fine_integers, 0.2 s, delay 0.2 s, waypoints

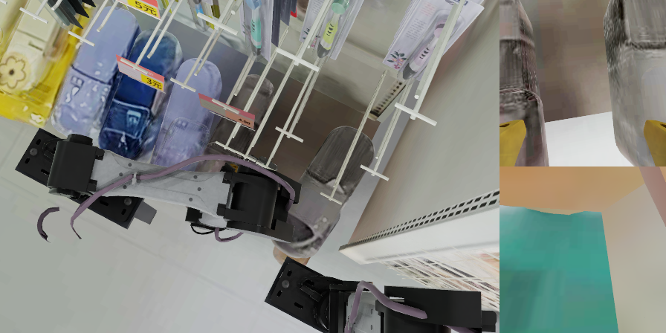R 267 -514 797, 83 -2 -56, -4 -100 -2, 94. L 162 -14 189, 58 -18 -79, -15 -98 11, 93. Camera -11 -84 1477, 16 8 -98, 46 -89 0
26746,-51417,79695,-27733,773,-14705,9400,16226,-1418,18896,28280,-1608,9398,9350

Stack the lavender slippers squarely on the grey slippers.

26750,-51415,79711,-27733,769,-14710,9400,15347,5168,18757,28433,-2158,8969,9360
